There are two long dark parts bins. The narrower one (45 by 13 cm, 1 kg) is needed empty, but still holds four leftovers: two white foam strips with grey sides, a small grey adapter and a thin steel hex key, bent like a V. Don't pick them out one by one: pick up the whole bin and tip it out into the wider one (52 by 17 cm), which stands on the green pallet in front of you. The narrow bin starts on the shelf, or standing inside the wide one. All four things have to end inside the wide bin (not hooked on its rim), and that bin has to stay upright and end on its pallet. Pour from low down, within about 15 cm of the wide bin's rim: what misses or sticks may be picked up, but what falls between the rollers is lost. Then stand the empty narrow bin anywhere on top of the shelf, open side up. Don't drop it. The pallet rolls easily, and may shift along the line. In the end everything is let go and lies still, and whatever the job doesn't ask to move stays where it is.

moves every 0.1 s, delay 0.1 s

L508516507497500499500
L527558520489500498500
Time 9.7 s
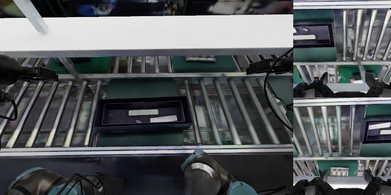C560 R596583325502586551400502502087 L415587324499587549400499499088

L551616530477500497500
L547608526479500498500
L559651518470499498500
L544617509477499499500
L549645494472498500500
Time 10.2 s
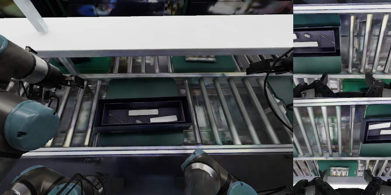C560 R596583325502586551400502502087 L427615331501595531400502499088

L536610490478498500500
L535621478476498501500
L527604474479498502500
L519577478484498501500
L512550484490499501500
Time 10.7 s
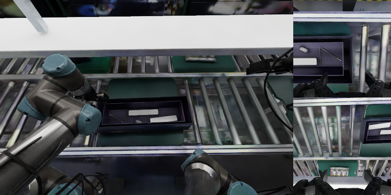C560 R596583325502586551400502502087 L438651328501600507400501497088

L506527490494499501500
L503514495
L502507497
L501503499
hold
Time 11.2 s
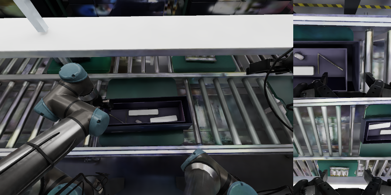C560 R596583325502586551400502502087 L440660325500600500400500496088

hold
hold
hold
hold
L498501501501500499460
L497502501501500499460
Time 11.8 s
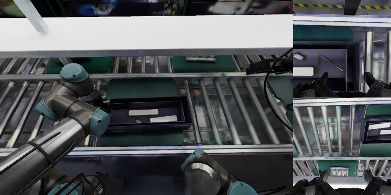C560 R596583325502586551400502502087 L441661324500600499400500496088

L497503501501500499460
L497504501
L498504500500500500460
L499504500500500500460
L499506500500500500471
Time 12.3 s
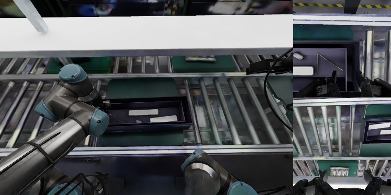C560 R596583325502586551400502502087 L440661325500600500400500496049

L499507500500500500473
L499512500500500500478
L499517500500500500490
L499519500
L500522500
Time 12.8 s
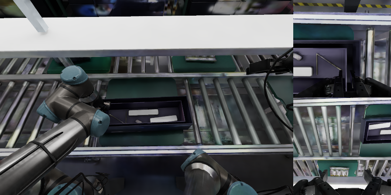C560 R596583325502586551400502502087 L440664325500600500400500496021

L500523500
L500521499
L500517499
L499513499
L500508499
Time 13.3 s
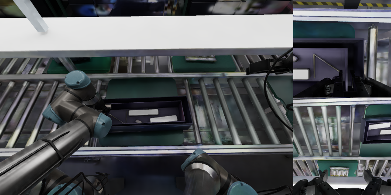C560 R596583325502586551400502502087 L440670325500600500400500496021

L500505500
L499503500500500500480
L498502500500500500480
L500490500500500503480
L502479500500500506490
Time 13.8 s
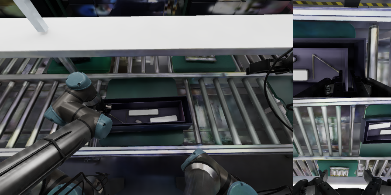C560 R596583325502586551400502502087 L440672325500600500400500496016

L507460500500500510489
L512445501500500514500
L517434501500500516500
L521428501500500518500
L522431501500500517497
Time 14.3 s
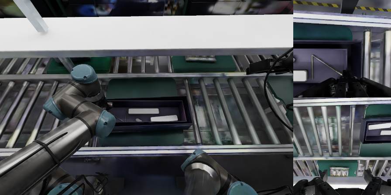C560 R596583325502586551400502502087 L442660325489599499401489496004

L523435501500500516497
L517452501500500512497
L512468500501500508497
L506481500501500504497
L503490501
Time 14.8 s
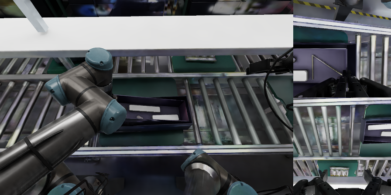C560 R596583325502586551400502502087 L448644325475597499403475496004

L501494501
L501496501
L501497501
hold
hold
